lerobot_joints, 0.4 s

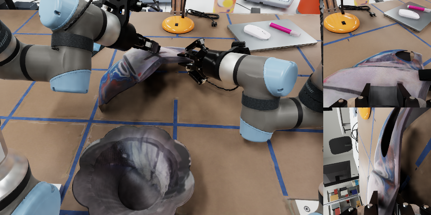R joints 99 -45 134 -246 -57 84, 507 -15 87, 67 65 -34, -33 -15 -93, 22. L joints -94 -112 -137 24 61 16, 521 79 116, 60 -52 -61, -58 -81 12, 39. Camera -68 11 481, 68 5 -73, 6 -100 -1
{"right_j1.pos": 98.7, "right_j2.pos": -45.4, "right_j3.pos": 133.9, "right_j4.pos": -245.5, "right_j5.pos": -56.8, "right_j6.pos": 84.0, "right_grip.pos": 25, "left_j1.pos": -93.7, "left_j2.pos": -111.6, "left_j3.pos": -137.3, "left_j4.pos": 23.8, "left_j5.pos": 60.6, "left_j6.pos": 16.1, "left_grip.pos": 44}

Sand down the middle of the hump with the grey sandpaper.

{"right_j1.pos": 98.7, "right_j2.pos": -45.4, "right_j3.pos": 133.9, "right_j4.pos": -245.5, "right_j5.pos": -56.8, "right_j6.pos": 84.0, "right_grip.pos": 0, "left_j1.pos": -92.2, "left_j2.pos": -111.9, "left_j3.pos": -136.2, "left_j4.pos": 22.0, "left_j5.pos": 59.2, "left_j6.pos": 17.1, "left_grip.pos": 0}
